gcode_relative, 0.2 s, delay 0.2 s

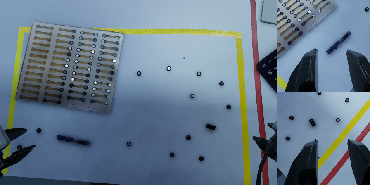R 186 -228 139, 42 40 -81, 66 -75 -2, 33. L 160 237 131, 41 -56 -72, -78 -62 4, 32. Camera 155 -1 689, 19 3 -98, 3 -100 -3

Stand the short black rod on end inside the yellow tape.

T1 G91 G1 X2.8 Y5.1 Z-6.4 A-3.6 B2.8 C2.3 S31.8
T2 G91 G1 X0.1 Y-4.7 Z-6.0 A3.3 B1.9 C-3.3 S32.0
